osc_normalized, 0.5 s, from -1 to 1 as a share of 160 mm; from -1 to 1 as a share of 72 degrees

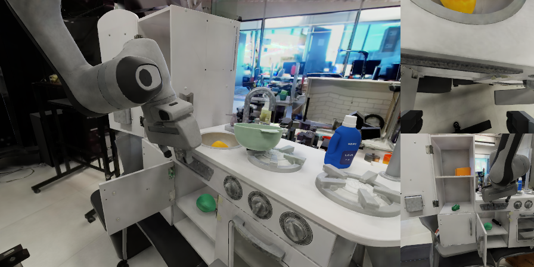R 596 47 258, 17 -23 -96, -19 -96 20, 78. Camera 245 -278 484, 77 55 -32, 59 -81 3

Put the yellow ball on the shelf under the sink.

[0.390, -0.043, 0.264, 0.018, 0.089, 0.297, -1.00]
